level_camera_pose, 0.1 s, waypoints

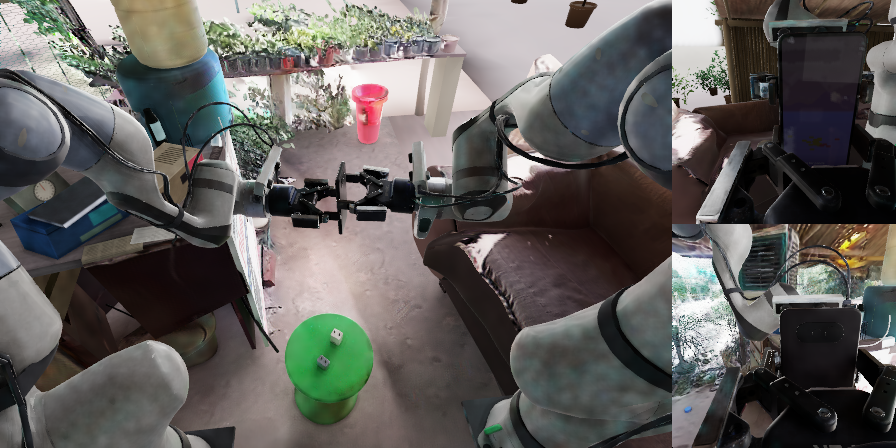R -7 479 574, -99 -1 15, 15 0 99, 88. L -1 522 575, 99 -2 -15, -15 -1 -99, 76. Camera 1126, -2 71 70, 100 3 0
R498620394401499515515500599088 L500630394599498485485499401076

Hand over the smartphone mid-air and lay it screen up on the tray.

R499621394401500515515500599088 L499630394599498485485499401036
